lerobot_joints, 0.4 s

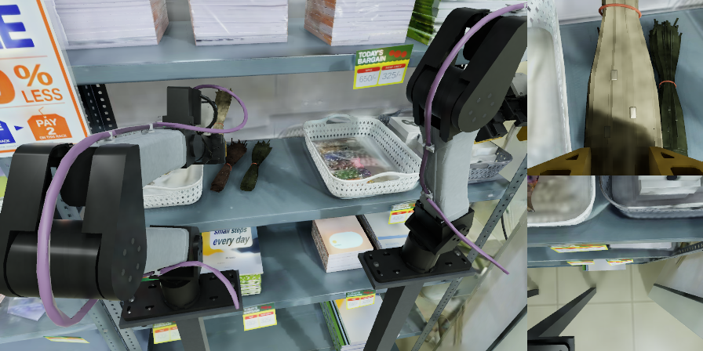R joints -80 70 73 -88 -28 -78, 106 -405 227, 47 -1 -88, -3 -100 -1, 93. L joints -11 47 24 -9 5 -2, 280 159 150, 81 -25 -53, -25 -97 7, 24. Camera -348 139 521, 80 -13 -59, -16 -99 0
{"right_j1.pos": -80.3, "right_j2.pos": 69.7, "right_j3.pos": 73.0, "right_j4.pos": -87.8, "right_j5.pos": -27.7, "right_j6.pos": -77.7, "right_grip.pos": 100, "left_j1.pos": -11.4, "left_j2.pos": 46.5, "left_j3.pos": 23.7, "left_j4.pos": -9.5, "left_j5.pos": 4.6, "left_j6.pos": -1.7, "left_grip.pos": 26}

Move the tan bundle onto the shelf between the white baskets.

{"right_j1.pos": -80.3, "right_j2.pos": 69.7, "right_j3.pos": 73.0, "right_j4.pos": -87.8, "right_j5.pos": -27.7, "right_j6.pos": -77.7, "right_grip.pos": 100, "left_j1.pos": -26.1, "left_j2.pos": 54.8, "left_j3.pos": 23.6, "left_j4.pos": -8.8, "left_j5.pos": -3.5, "left_j6.pos": -6.7, "left_grip.pos": 15}
